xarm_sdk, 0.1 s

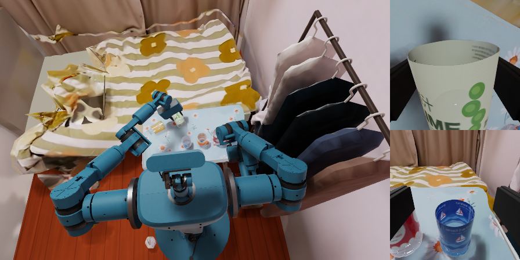R 387 -317 140, 99 0 -14, 0 -100 0, 72. L 633 27 45, 9 -30 -95, 29 -90 32, 63. Camera -165 -43 1324, 47 -3 -88, -10 -99 -2
right.set_servo_cartesian([387.2, -317.2, 140.4, -178.9, -82.2, -1.0])
right.set_gripper_position(850)
left.set_servo_cartesian([632.9, 27.3, 45.1, 161.5, 0.2, 17.4])
left.set_gripper_position(746)

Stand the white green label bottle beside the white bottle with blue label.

right.set_servo_cartesian([387.2, -317.1, 140.2, -178.9, -82.1, -1.0])
left.set_servo_cartesian([633.6, 28.4, 79.2, 161.4, -0.1, 17.4])
left.set_gripper_position(717)
